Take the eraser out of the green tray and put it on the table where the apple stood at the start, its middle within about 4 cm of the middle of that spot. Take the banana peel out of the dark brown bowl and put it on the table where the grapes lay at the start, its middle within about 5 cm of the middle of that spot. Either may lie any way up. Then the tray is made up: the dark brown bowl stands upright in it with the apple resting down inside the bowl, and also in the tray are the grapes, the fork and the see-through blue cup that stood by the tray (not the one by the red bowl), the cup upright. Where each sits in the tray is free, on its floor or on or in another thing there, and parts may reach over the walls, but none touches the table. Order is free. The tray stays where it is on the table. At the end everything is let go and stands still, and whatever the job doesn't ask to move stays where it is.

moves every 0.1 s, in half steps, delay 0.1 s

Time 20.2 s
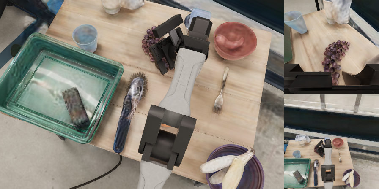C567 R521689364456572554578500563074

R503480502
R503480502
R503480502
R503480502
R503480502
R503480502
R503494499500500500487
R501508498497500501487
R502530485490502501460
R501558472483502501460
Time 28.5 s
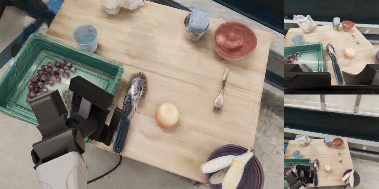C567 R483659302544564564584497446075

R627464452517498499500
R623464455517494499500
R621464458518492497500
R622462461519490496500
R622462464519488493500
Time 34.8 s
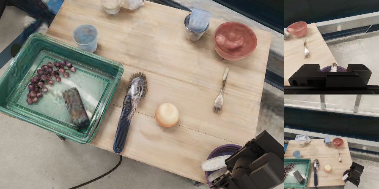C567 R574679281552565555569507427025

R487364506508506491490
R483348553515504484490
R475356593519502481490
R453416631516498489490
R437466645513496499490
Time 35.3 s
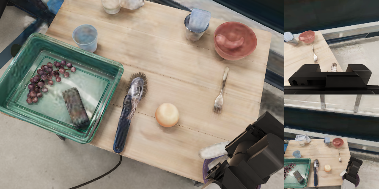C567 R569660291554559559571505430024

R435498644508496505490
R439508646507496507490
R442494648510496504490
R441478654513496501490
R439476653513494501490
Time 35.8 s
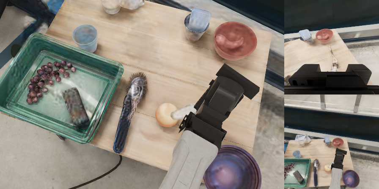C567 R553665317544563564578508438024

R433486647510494504490
R432496642507494504490
R430502638503492507490
R429502639503492507490
R429498642506490506490
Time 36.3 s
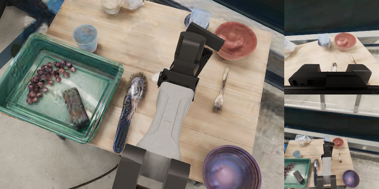C567 R536667351535561571585511449024

R443510620506494506490
R455524594504496505490
R479542548498500503490
R495552518495504504490
R504544500493506503490
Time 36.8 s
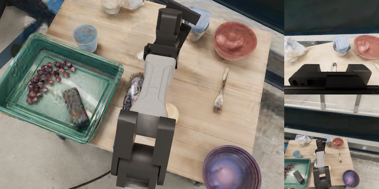C567 R525674372528561575588514455024

R504530500496506502490
R504522500496504502490
R504520500
R504522500496504502490
R504524500
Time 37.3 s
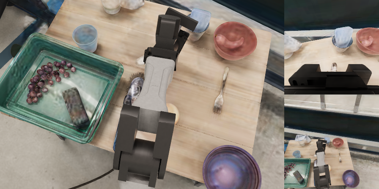C567 R525681371528564571588512454024

R504516500
R504516500
R504516500
R503516502
R504516500
R503516502
R503516502
R503514502
R503514502
R503516502
R502514501
R502514501
R502514501
R504516500
R504514500
R502514501
R502514501
R502514501
R502514501
R502514501
R502514501
R498484503503502499514
R493454507508500498505
R494450506508500498519
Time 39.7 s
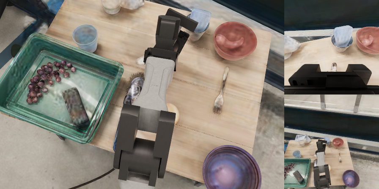C567 R525682372529564571588513453029

R492448505508500498510
R492442497503500499508
R491436492500498500500
R488396481
R489352476504494498500
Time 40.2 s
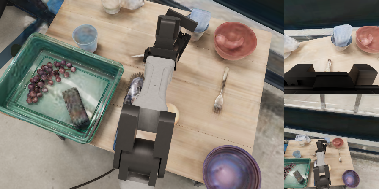C567 R525682371529566569587512453041

R489332434499488497508
R490318396495484497508
R487334355490478496511
R485372325481476497507
R488418306469476500512
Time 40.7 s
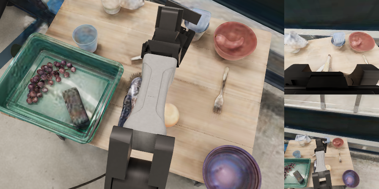C567 R523662356526570567590508457053

R487448300462476500507
R481454301464476501516
R478448302466476502512
R481448335475480503507
R487456367480484502500
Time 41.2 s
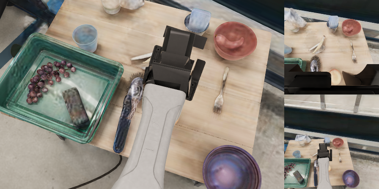C567 R522655323520583552594499465075

R492490419485488502500
R493522455485492505500
R495532478487494506500
R496532488489494507500
R496524488491494506500
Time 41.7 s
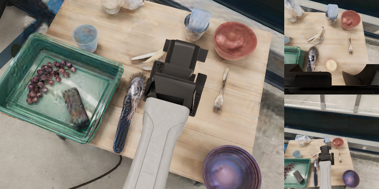C567 R522656312518588544595497468075

R496506488497494505500
R496492488
R496488488
R496488488
R496488488
R496488488
R496488488
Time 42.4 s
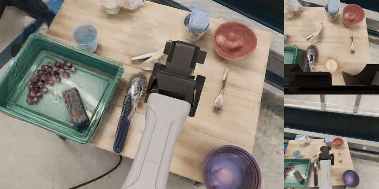C567 R522660313516590541595497469075

R496490488
R495490490
R495488490
R497484493
R499484494
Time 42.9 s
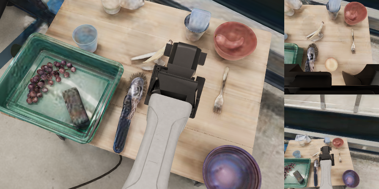C567 R522661312514590541595498470075

R499484494
R498482496
R498484496
R498482496
R498482496
R498482496
R498482496
R498482496
R498482496
R499486497
R498492499
hold
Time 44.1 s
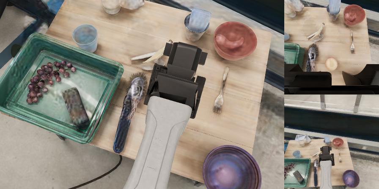C567 R521658311515589543596498471075

R500506500
R500506500
R504520512501500498500
R507536526504502498500
R507562530501502498500
R509580539498502499500
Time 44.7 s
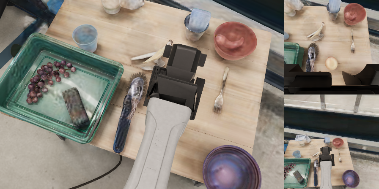C567 R521660310515590542596498471074

R506594535493502500500
R505604527486502503500
R504592517485502502500
R503578514486502503500
R503564514490502501500
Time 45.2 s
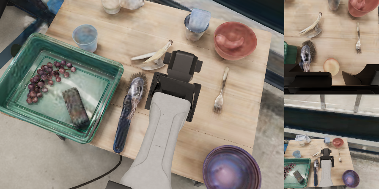C567 R522673312512593535596498471074

R503558514492502502500
R503548514
R502540515
R503532518498502499460
R504530517499502497460
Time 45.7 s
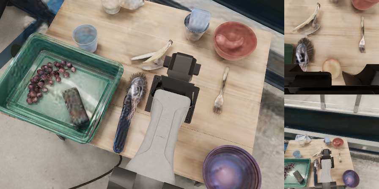C567 R521677311511594531596498471067

R504530517498502499460
R504530517499502497460
R505536515498502499460
R505536515497502498460
R505536515498502499460
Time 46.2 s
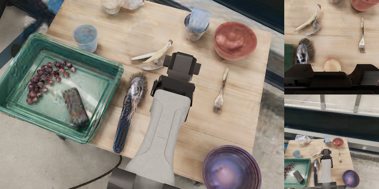C567 R521677311511594532596499471046

R503536514498502499460
R498550499490502501490
R493562484482502503490
R495562485482502503490
R495562485483502504490
R495562485483502504490
R494562487483502504490
R492562486483502504490
R494562487483502504490
R494562487483502504490
R494562487483502504490
R499532502494502501527
R505500518506500499528
R505502518506500499527
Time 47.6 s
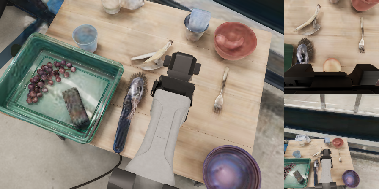C567 R521677311511594531596498471045

R504504517504500498507
R502512515
R503518514501500498500
R501524513498500499500
R501532513497500501500
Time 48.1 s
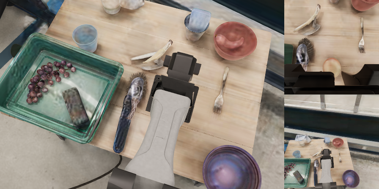C567 R521677311511594531596498471069

R501530513
R501530513
R501530513
R501530513
R501530513
R501526513
R502514511
R502502511
R504500509
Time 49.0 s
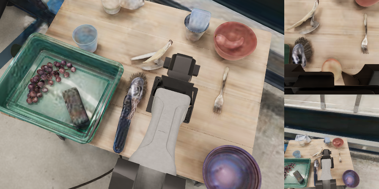C567 R522681312511595529596498471070

R501500506
R502500504
R502500504
R502500504
R500500504
R500500504
hold
hold
R502500504
R502500504
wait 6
R502498504500502500460
R503498507500500500460
R499510494494500501460
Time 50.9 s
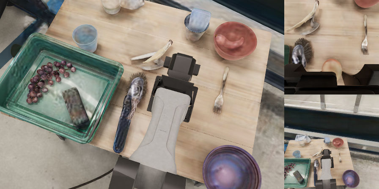C567 R522681313511595530596498471065

R493522481489500502460
R492522479489500502460
R494520480489500502460
R495520478489502502490
R495520478489502502490
R494520480489500502490
R494520480489502502490
R494520480489502502490
R494520480489502502490
R496478483497502501490
R498436489504502498490
R506392483510506495490
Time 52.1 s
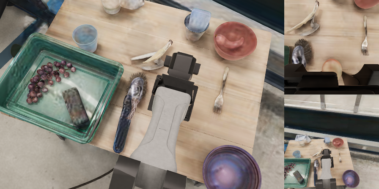C567 R522681313511595530596498471064

R517350477519512493490
R551346445524530489490
R584362411526546485490
R613408373520560487490
R620454347511564490490
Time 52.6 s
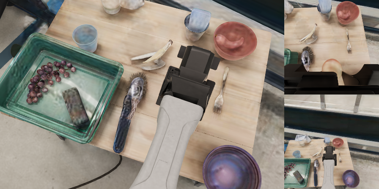C567 R528662312517590541593499462064

R617482344506564494490
R613482354509562494490
R613476366514560490490
R612474372516558486490
R573520411507540493490
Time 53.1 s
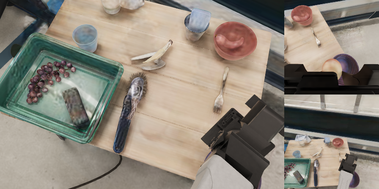C567 R555659282536588532568499427064

R536570447498524503490
R496588476490508512490
R482586484486504519490
R482564487487504518490
R485546486491504514490
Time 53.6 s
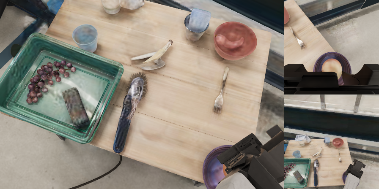C567 R564671270537590522554499416064

R487536487494502510490
R487532487492502509490
R482534487491502511490
R481536486491502511490
R468538475488502516490
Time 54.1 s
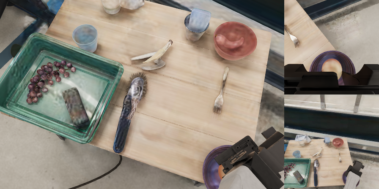C567 R563678270532593518554498416064

R456542465484502521490
R458542466486502519490
R456540468486502519490
R456540468486502519490
R456540468486502519490
R458540466486502519490
R456540468486502519490
R456540468486502519490
R456540468486502519490
R480514483495502508514
R503486499503502495512
R499484497503502495512
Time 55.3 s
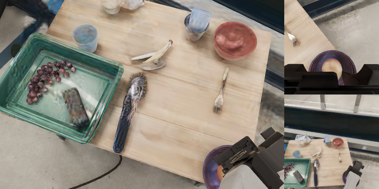C567 R563679269530594517554498416068

R495482497
R491464492
R488448490
R469410500504494493500
R450374511509486489500
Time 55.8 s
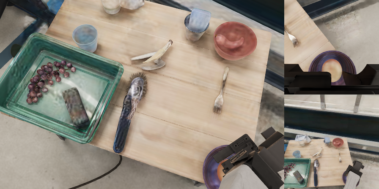C567 R563679270531593518554498416075

R407384531509470489500
R369416547508456491500
R336458546498448499500
R324490536492448505500
R326500525487450506500
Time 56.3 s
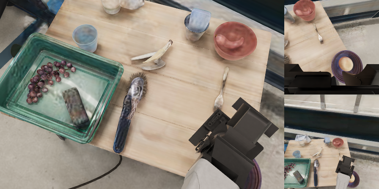C567 R545662283532588534573499432075

R334496523489452502500
R341494527490452501500
R345498528490452501500
R350496528491452499500
R354492533491452499500
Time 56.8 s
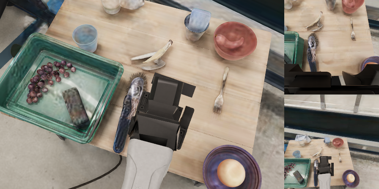C567 R510663295515590540595499468075

R357488540492450497500
R356486541492450497500
R356488537492448497500
R355490534490444496500
R362490531490444496500
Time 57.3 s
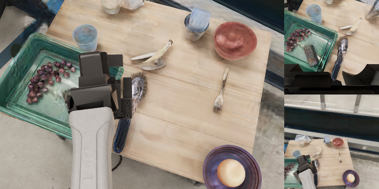C567 R477662308499591542600499505075

R365488533492444497500
R389496527492454497500
R412506520492462497500
R457520497490478496500
R490528482487490494500
